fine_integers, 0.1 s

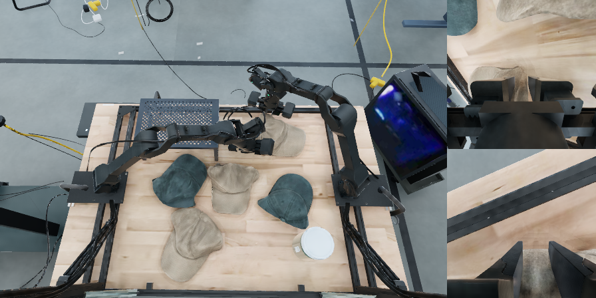R 330 -173 49, 11 -7 -99, -37 -93 2, 20. L 152 -121 40, 9 -55 -83, 31 81 -51, 20. Camera -294 14 1016, 42 1 -91, 2 -100 0
32952,-17326,4909,30313,-5871,1906,2006,15229,-12103,3987,4079,28182,-8324,2014

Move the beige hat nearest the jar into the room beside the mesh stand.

32715,-17333,3273,30242,-5861,1828,2028,15825,-12119,2852,3919,28063,-8346,1906
